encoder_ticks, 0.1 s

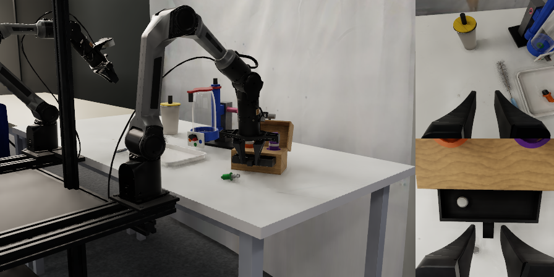R joints -15 101 -55 10 42 -43, 327 -321 53, 16 8 -98, 45 -89 0, 33. L joints -7 48 -46 -1 49 2, 245 278 248, 67 -4 -74, -9 -100 -3, 25. Camera -523 -1103 349, 65 73 -20, 75 -66 0
1875,3193,1418,2157,2526,1564,33,1966,2598,1527,2032,2610,2066,25

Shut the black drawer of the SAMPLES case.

1874,3208,1424,2166,2506,1554,33,1966,2598,1527,2032,2610,2066,26
